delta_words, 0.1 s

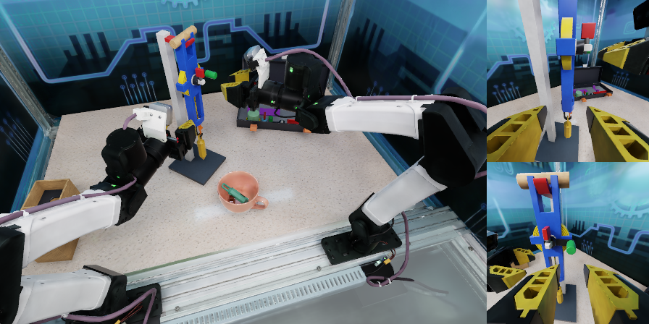R -36 379 591, -91 2 41, 41 -1 91, 35. L -155 436 516, 36 -1 93, 93 0 -36, 54. Camera 694, 0 75 66, 100 0 0

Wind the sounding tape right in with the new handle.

R right 3 up 17 near 2 tipleft 1 close 1 L open 1
